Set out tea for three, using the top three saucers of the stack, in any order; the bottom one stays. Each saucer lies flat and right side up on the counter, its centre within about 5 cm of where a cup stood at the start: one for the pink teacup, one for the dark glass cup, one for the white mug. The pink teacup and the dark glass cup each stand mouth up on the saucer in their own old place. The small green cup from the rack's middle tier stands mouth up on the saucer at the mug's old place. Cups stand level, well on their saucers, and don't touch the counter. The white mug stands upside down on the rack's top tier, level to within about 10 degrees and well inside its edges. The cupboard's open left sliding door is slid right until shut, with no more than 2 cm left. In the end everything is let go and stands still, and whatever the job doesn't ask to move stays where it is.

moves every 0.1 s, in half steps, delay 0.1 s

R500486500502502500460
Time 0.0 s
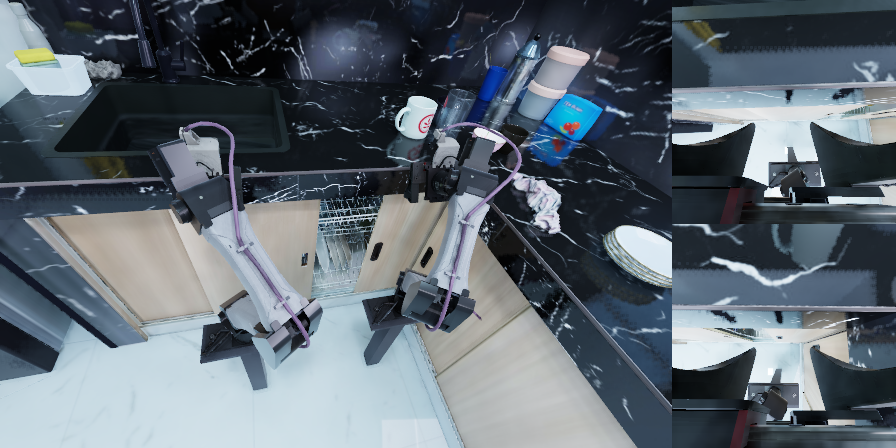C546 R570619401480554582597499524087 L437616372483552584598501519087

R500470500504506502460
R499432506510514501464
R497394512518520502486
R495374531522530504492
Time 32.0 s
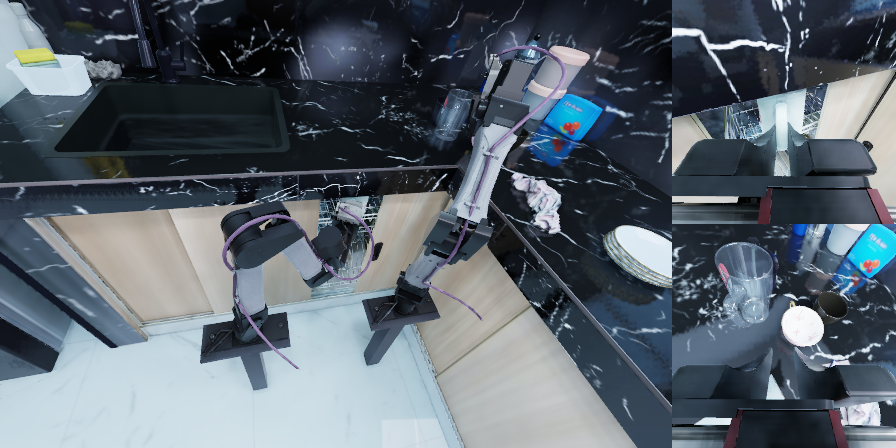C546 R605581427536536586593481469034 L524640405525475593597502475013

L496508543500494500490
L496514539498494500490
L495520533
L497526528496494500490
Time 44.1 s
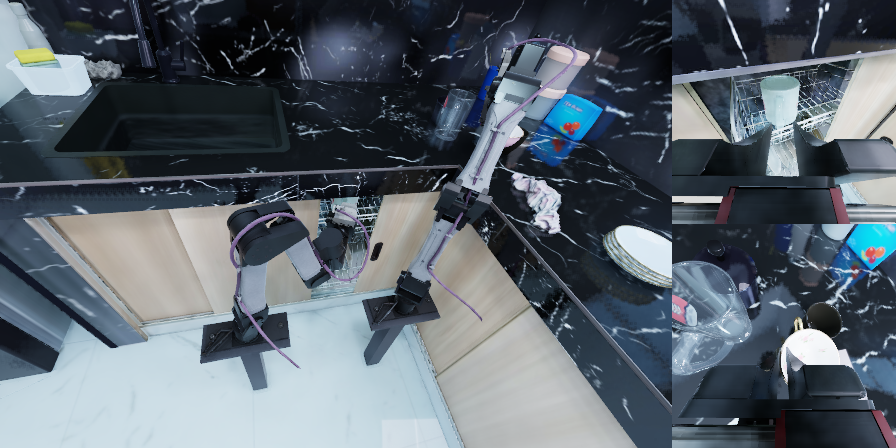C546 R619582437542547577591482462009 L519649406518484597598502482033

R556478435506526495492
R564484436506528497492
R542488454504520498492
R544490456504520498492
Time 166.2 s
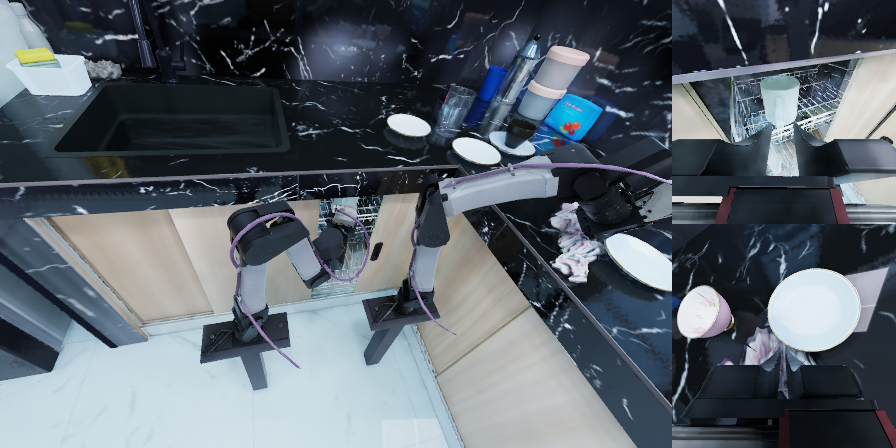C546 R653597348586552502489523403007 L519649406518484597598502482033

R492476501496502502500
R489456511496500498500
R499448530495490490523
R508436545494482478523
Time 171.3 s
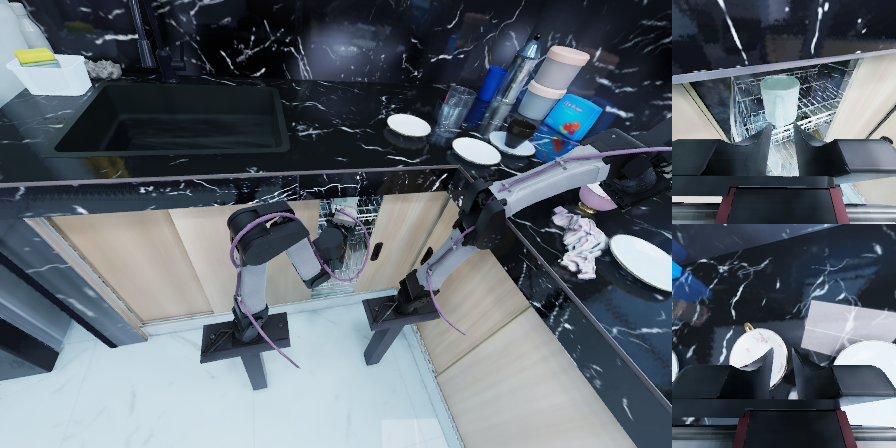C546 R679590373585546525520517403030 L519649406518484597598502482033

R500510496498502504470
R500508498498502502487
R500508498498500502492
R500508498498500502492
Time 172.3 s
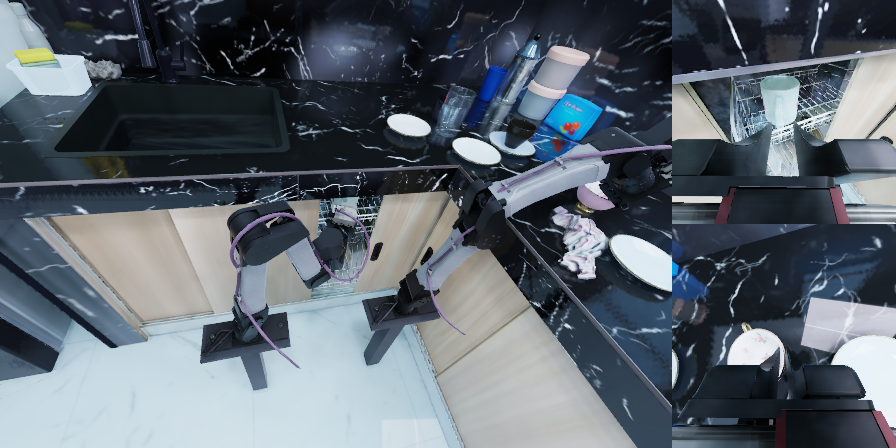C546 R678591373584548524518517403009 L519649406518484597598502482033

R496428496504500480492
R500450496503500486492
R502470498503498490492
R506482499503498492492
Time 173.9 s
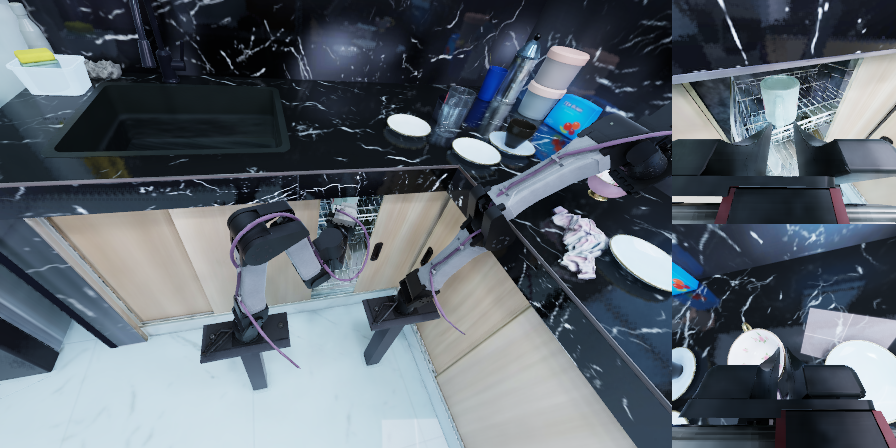C546 R676580372588540525520516403009 L519649406518484597598502482033

R478502526500488502492
R454504548500480504492
R432498563500474502492
R419492576498468500492
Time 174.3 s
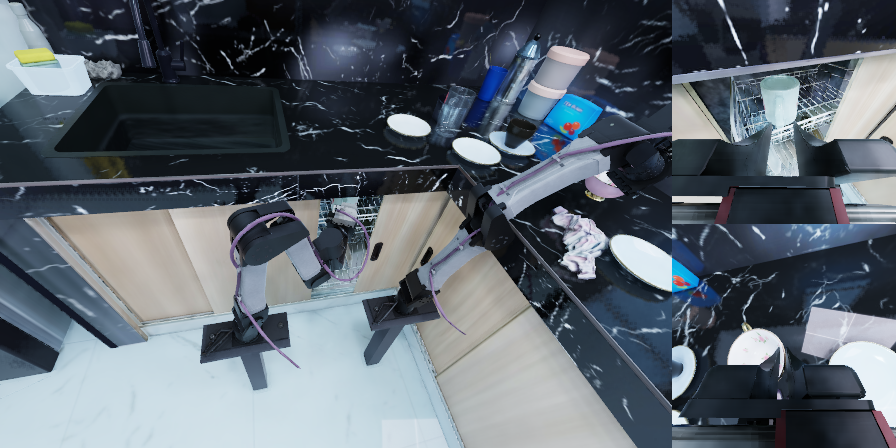C546 R676582375587542528523517404009 L519649406518484597598502482033

R413484576500466498492
R415486574500468498492
R416494572498468502492
R433500556498474502492
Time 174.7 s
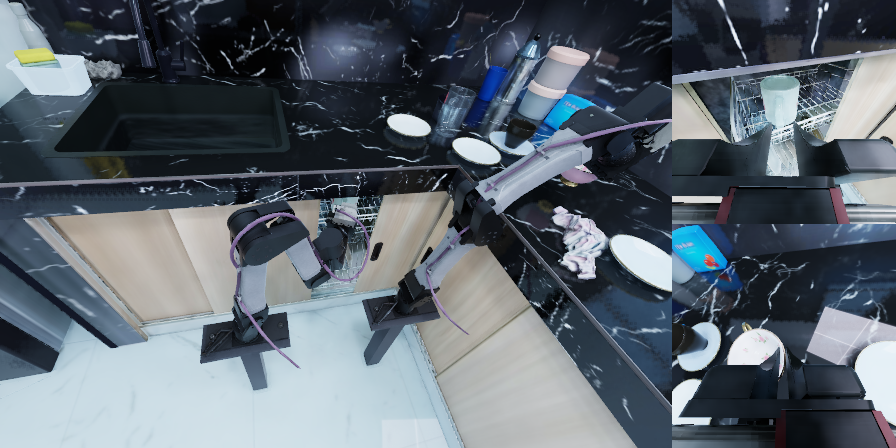C546 R665580387581541541538517409009 L519649406518484597598502482033

R435504554496474502492
R429502557496474502492
R420500566498470502492
R430500549498476502492
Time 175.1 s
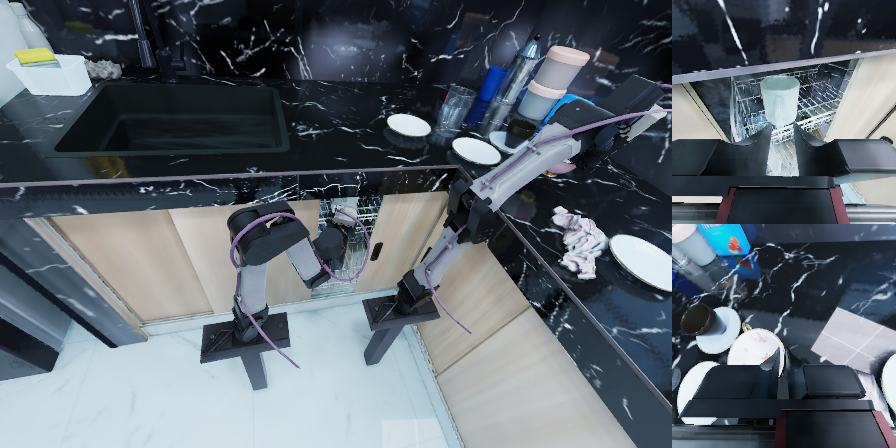C546 R657580397575542551549516414009 L519649406518484597598502482033

R430502547498476502492
R427504553496474502492
R419508562496470504492
R434506546496476504492
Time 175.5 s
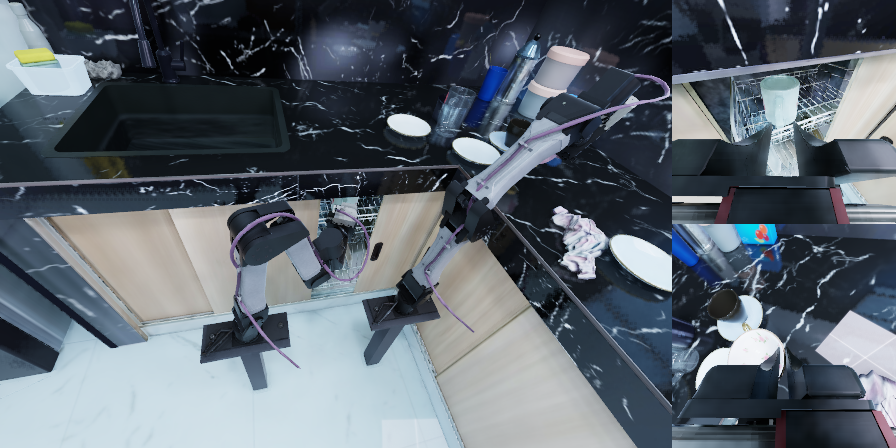C546 R648580407567543560560516422009 L519649406518484597598502482033

R434504542496476502492
R428502549496474502492
R421500560498470500492
R438496544498478500492
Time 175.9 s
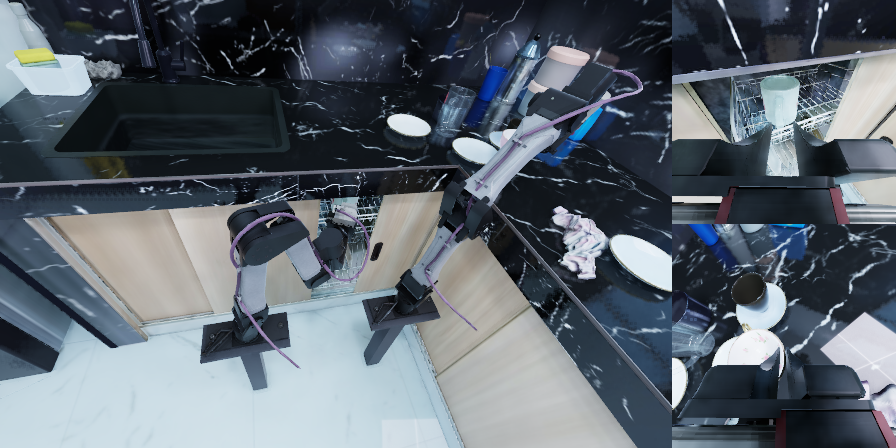C546 R639582416557546568570517430009 L519649406518484597598502482033

R442500544498480500492
R444500545498480500492
R446508547496480500492
R463508534496486500492
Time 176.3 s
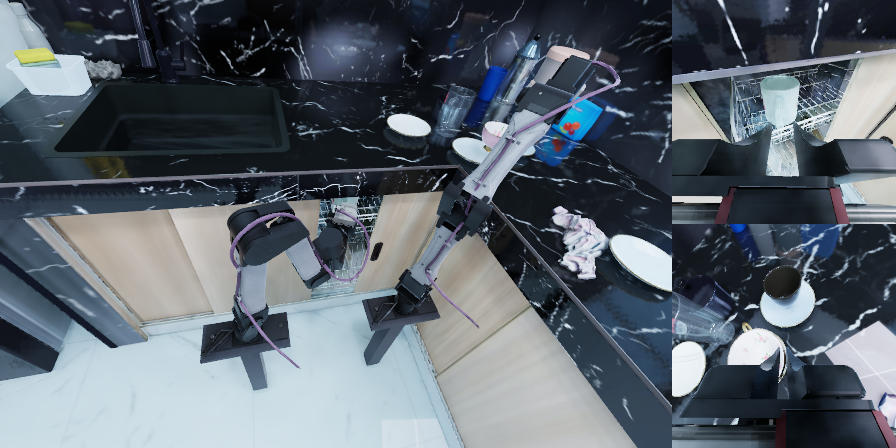C546 R629581424548546575578517440009 L519649406518484597598502482033

R474518523496490502492
R480524518496494500492
R479530516496494502492
R478528502
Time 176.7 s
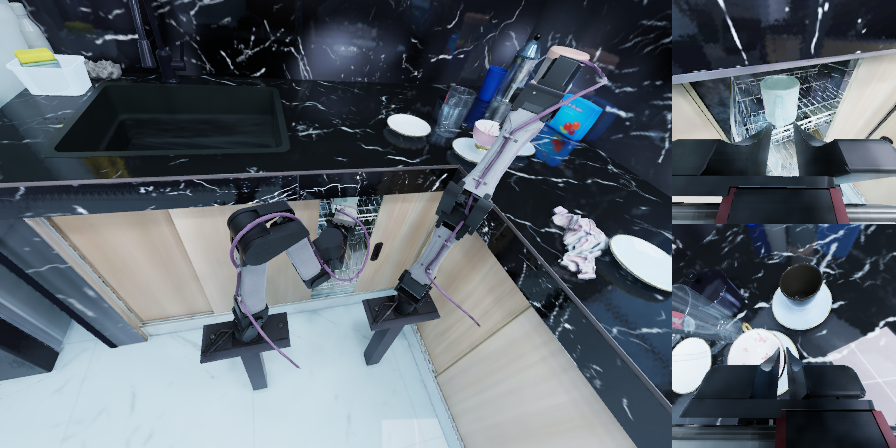C546 R627583429543546578582517445009 L519649406518484597598502482033

R481516490
R481510486
R481510488
R483514490
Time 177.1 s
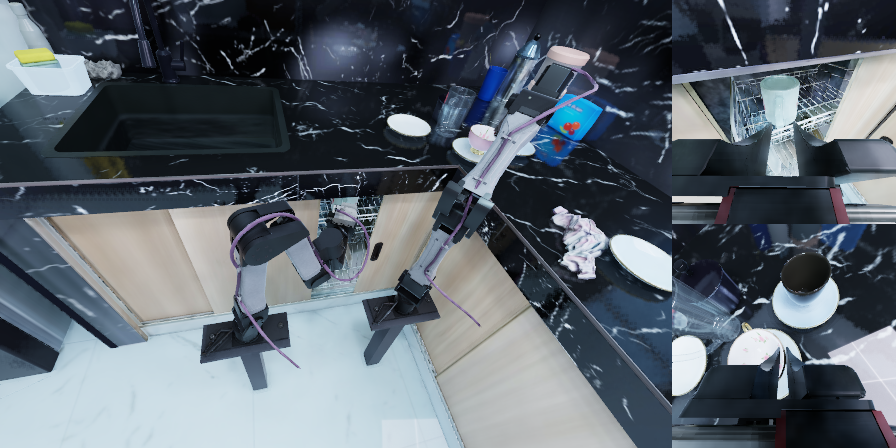C546 R626587430542548578582517446009 L519649406518484597598502482033

R485516491
R485514491
R485510489
R485510491
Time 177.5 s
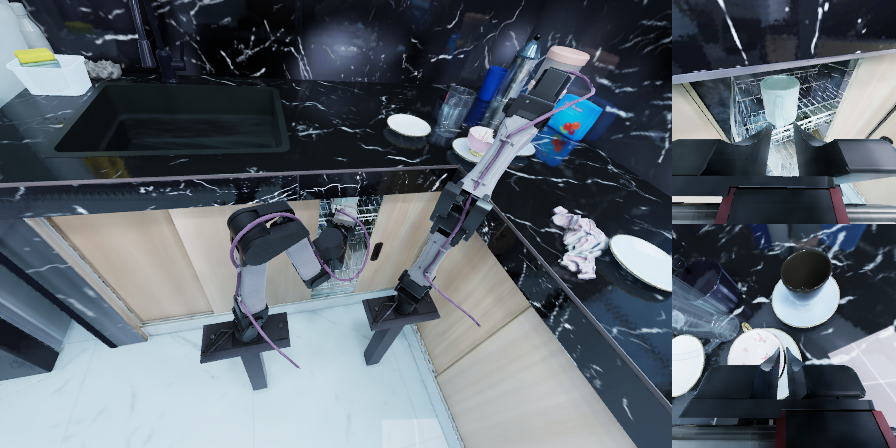C546 R626589430542547578582517446009 L519649406518484597598502482033

R485510491
R485510493
R485510493496500500522
R485510493496500500522
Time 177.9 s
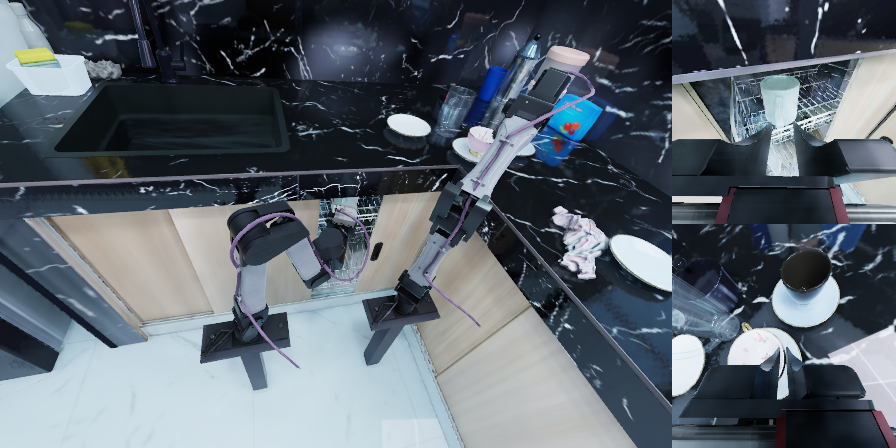C546 R625589430542546578582517446010 L519649406518484597598502482033

R489510493496500500518
R497510494
R500508498
R500504498
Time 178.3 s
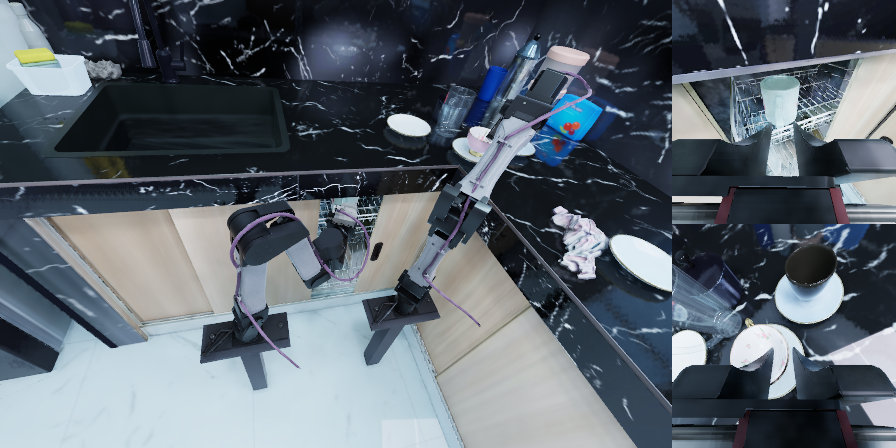C546 R624589429541547578583517447029 L519649406518484597598502482033

R500502498
hold
hold
hold
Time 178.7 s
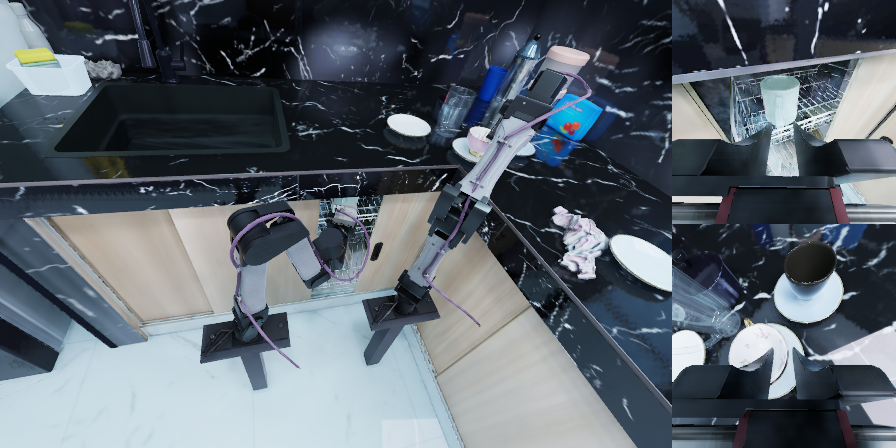C546 R624590429541547578583516446029 L519649406518484597598502482033

hold
R500486498
R498472496
R501448492
R505440489504504496500
R511456467505512493500
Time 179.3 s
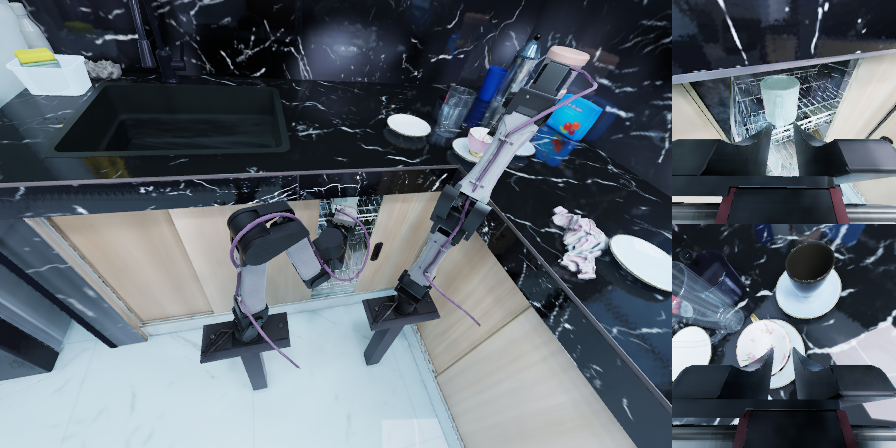C546 R621585427541549577582516446030 L519649406518484597598502482033

R515472444505522491500
R515484444503522494500
R512484431503526492540
R513488422503530492540
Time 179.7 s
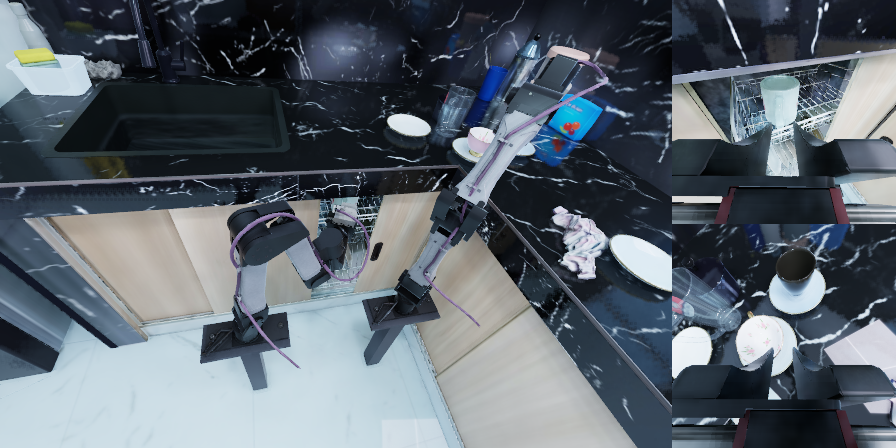C546 R621581419548547574579514440038 L519649406518484597598502482033

R518496412503534494540
R518494436504526496518
R516494436504526496510
R516500432502528496500
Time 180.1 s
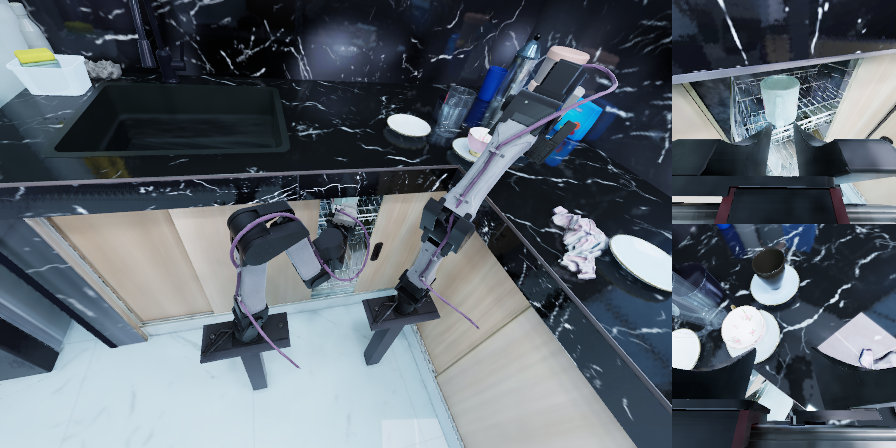C546 R622580407559544567570511430086 L519649406518484597598502482033

R516502418500532496500
R514494438502526496500
R512494437501526494500
R513504428500528496500
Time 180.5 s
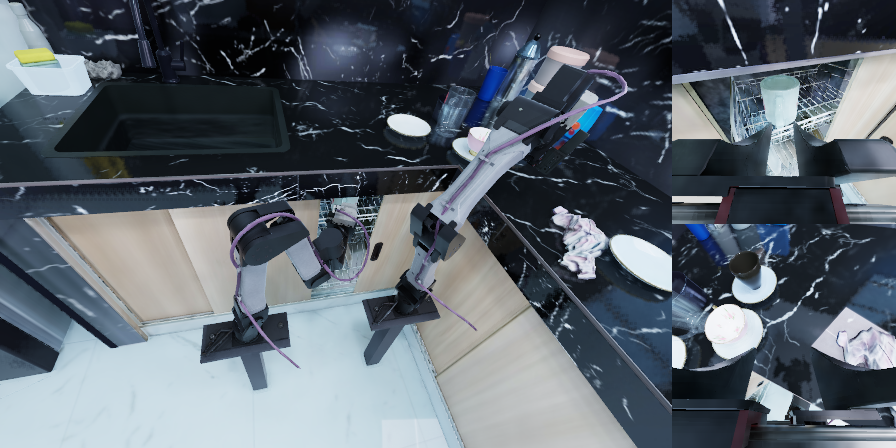C546 R622579395570542558560510421086 L519649406518484597598502482033

R514506414498532496500
R510500439500522496500
R508500439498520496500
R510506431496522498500
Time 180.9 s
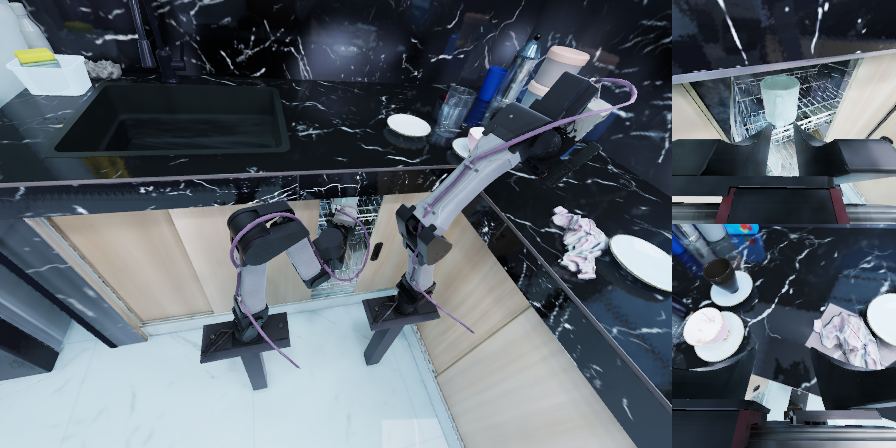C546 R623579383580539546547509412086 L519649406518484597598502482033

R511508423494524499500
R505504449496514498500
R504502451496510496500
R505504441496514496500
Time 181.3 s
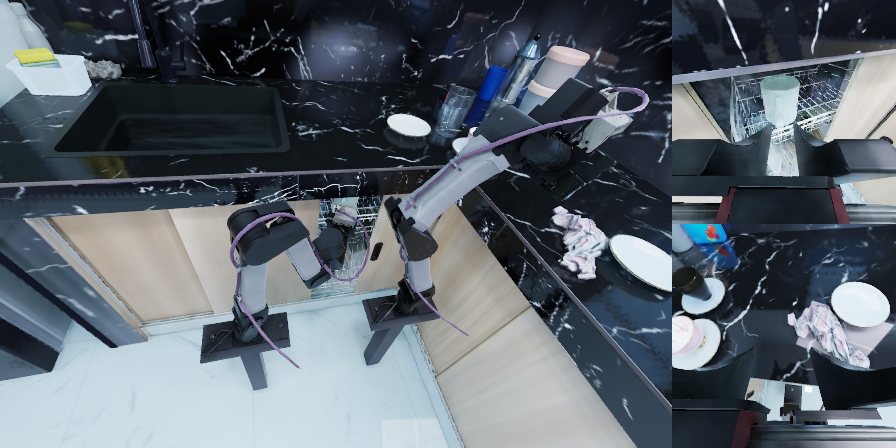C546 R624579369587538531531506405086 L519649406518484597598502482033

R505504429496518496500
R502502458498506498500
R506504459498504498500
R507504449498508498500
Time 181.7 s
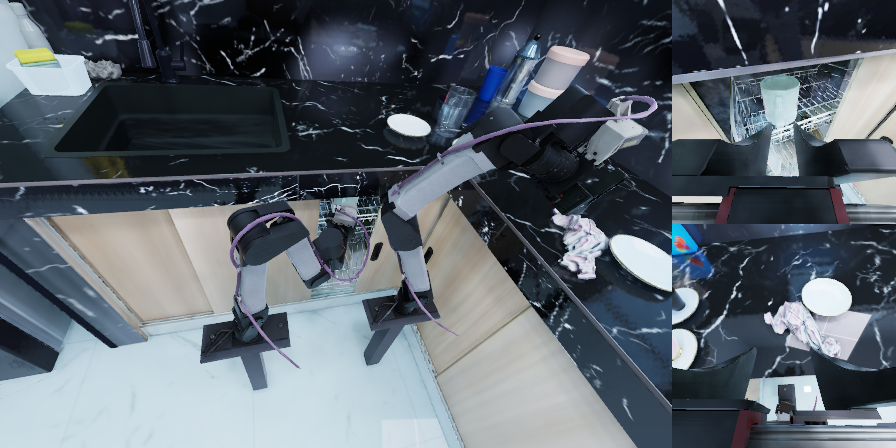C546 R624578357592535516516503401086 L519649406518484597598502482033

R508502435496514496500
R506500459498504496500
R507500465498502496500
R509500465498502496500
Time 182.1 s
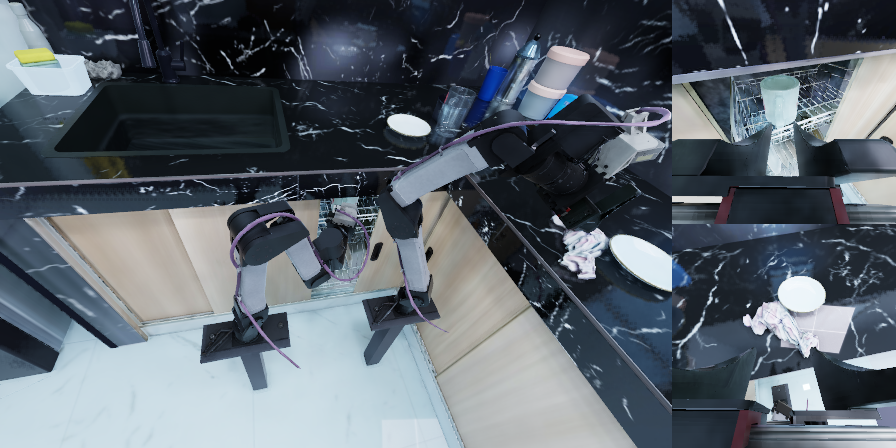C546 R624579347594535504503502400086 L519649406518484597598502482033

R510500461498504496500
R511498467498502496500
R513498471498500496500
R514498477498500498500
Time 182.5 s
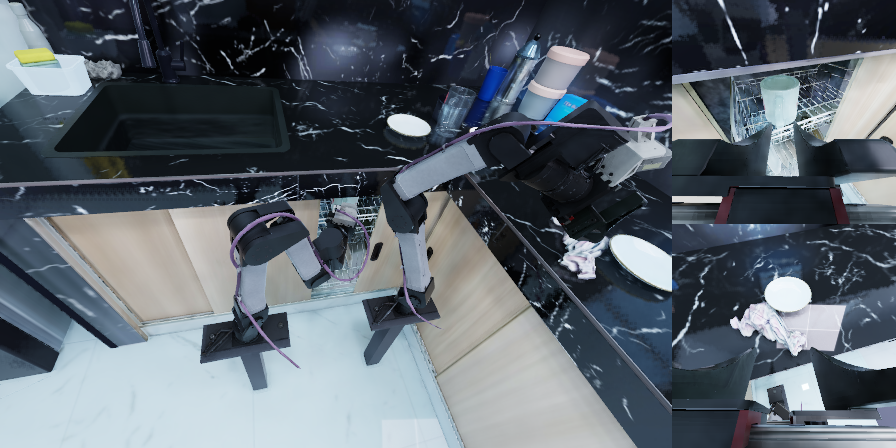C546 R623579340594533496496500400086 L519649406518484597598502482033

R514500479500500498500
R516500478
R516502476500500498500
R516502476500500500500
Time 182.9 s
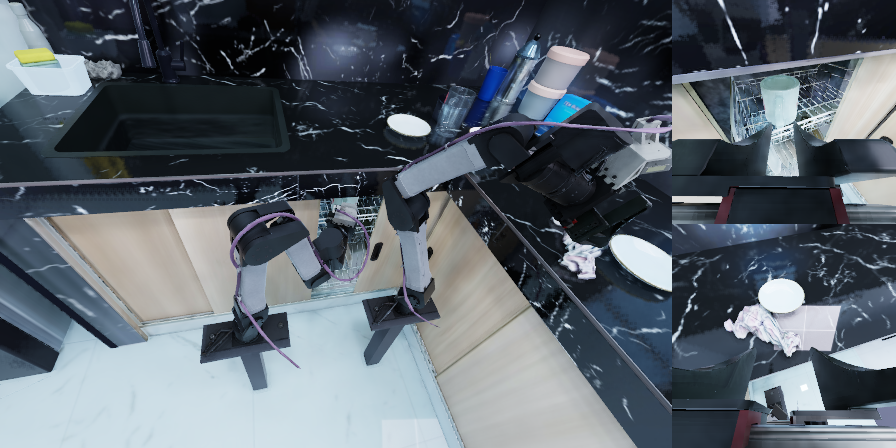C546 R623578337594532493493499400086 L519649406518484597598502482033

R514502477502500500500
R514502481
R513500489
R514500495
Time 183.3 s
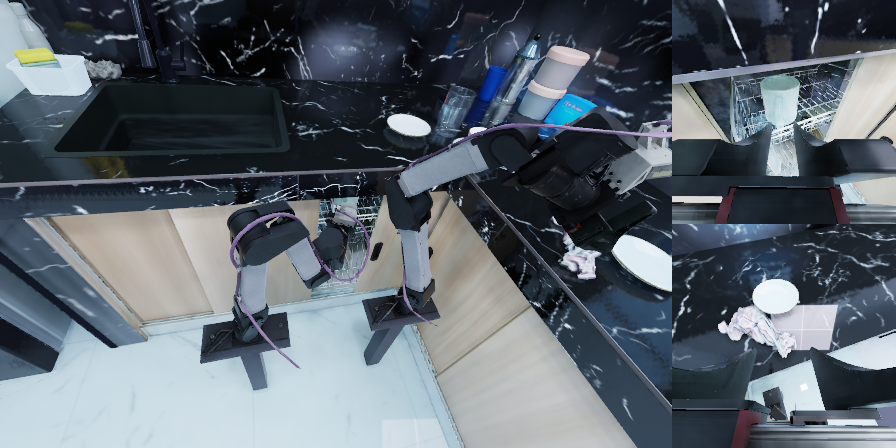C546 R624579334594532490490499401086 L519649406518484597598502482033

R513500493
R511500493
R513500493
R512500495
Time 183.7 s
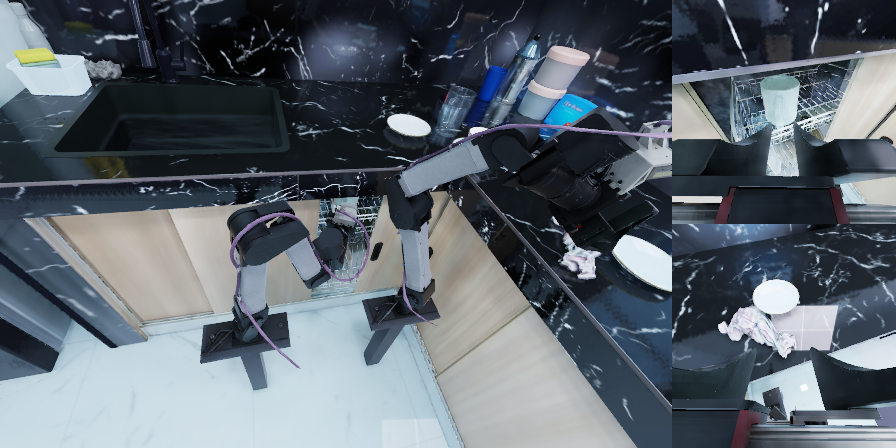C546 R624578334594532491491499400086 L519649406518484597598502482033

R508500497
hold
hold
hold
